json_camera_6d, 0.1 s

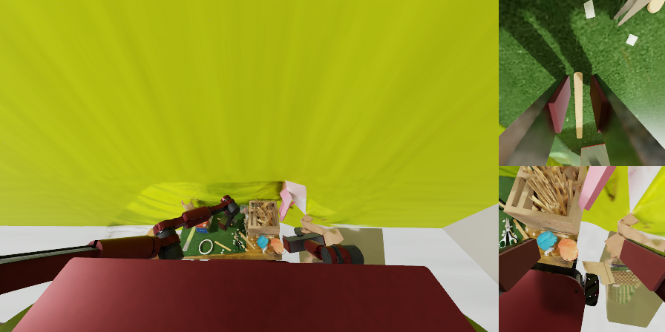R 225 362 715, -9 27 96, 99 -10 12, 92. L -132 395 958, -1 73 68, -41 62 -67, 22. Base. Camera 965, 1 -73 -68
{"right": {"position": [0.225, 0.362, 0.715], "rotation": [-0.132, -0.958, 0.254, 0.987, -0.104, 0.121], "gripper": 0.092}, "left": {"position": [-0.132, 0.395, 0.958], "rotation": [0.914, 0.288, -0.288, -0.406, 0.621, -0.670], "gripper": 0.022}, "base": [0.000, 0.000, 0.000]}

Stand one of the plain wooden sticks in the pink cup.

{"right": {"position": [0.225, 0.363, 0.715], "rotation": [-0.132, -0.958, 0.254, 0.987, -0.104, 0.121], "gripper": 0.092}, "left": {"position": [-0.131, 0.396, 0.958], "rotation": [0.913, 0.287, -0.289, -0.407, 0.621, -0.670], "gripper": 0.022}, "base": [0.000, 0.000, 0.000]}
